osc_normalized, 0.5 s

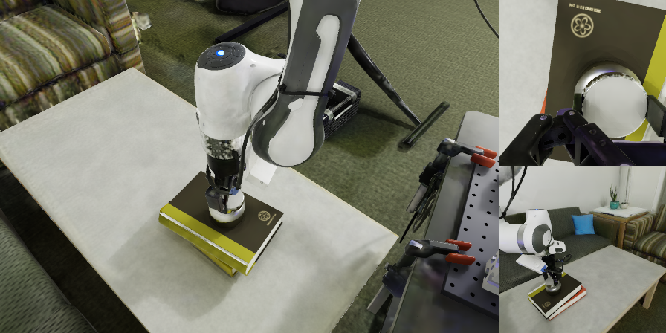R 532 84 157, 1 -1 -100, -14 99 -1, 64. Camera 254 452 771, 35 -57 -75, -85 -53 0

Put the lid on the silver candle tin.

[-0.003, 0.002, -0.006, -0.005, 0.067, -0.005, 0.47]
